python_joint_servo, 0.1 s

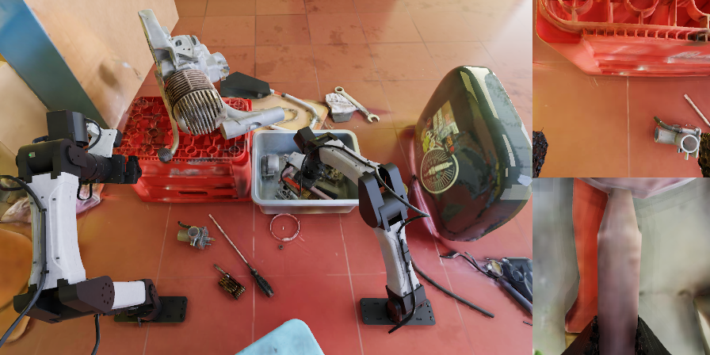R joints 28 133 110 -59 -4 -23, 417 -114 33, 8 11 -99, 77 -64 -1, 20. L joints 12 77 99 -84 7 10, 274 390 316, 48 -3 -88, 0 -100 3, 94. Camera -142 7 937, 54 2 -84, 1 -100 -1
right.servo_j([0.492, 2.327, 1.914, -1.031, -0.066, -0.393])
right.gripper.move(0.020)
left.servo_j([0.205, 1.336, 1.721, -1.468, 0.126, 0.169])
left.gripper.move(0.094)

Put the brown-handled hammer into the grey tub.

right.servo_j([0.496, 2.313, 1.909, -1.015, -0.068, -0.392])
right.gripper.move(0.000)
